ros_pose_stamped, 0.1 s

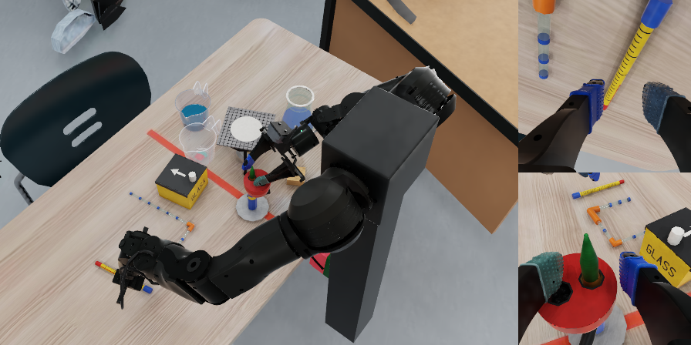R 265 -5 152, 31 89 -34, 94 -33 0, 43. L 352 315 52, 36 5 -93, -42 90 -11, 29. Camera -186 544 1206, 35 -44 -83, -78 -63 1
right_pose: {position: {x: 0.2652, y: -0.0053, z: 0.1515}, orientation: {x: -0.667, y: -0.472, z: -0.470, w: 0.334}}
right_gripper: {position: 0.0425}
left_pose: {position: {x: 0.3518, y: 0.3149, z: 0.0521}, orientation: {x: -0.221, y: 0.958, z: -0.017, w: 0.182}}
left_gripper: {position: 0.0293}

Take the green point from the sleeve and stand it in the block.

right_pose: {position: {x: 0.2662, y: -0.0061, z: 0.1516}, orientation: {x: -0.668, y: -0.471, z: -0.471, w: 0.334}}
right_gripper: {position: 0.0000}
left_pose: {position: {x: 0.3411, y: 0.3169, z: 0.0281}, orientation: {x: -0.224, y: 0.954, z: -0.006, w: 0.202}}
left_gripper: {position: 0.0298}
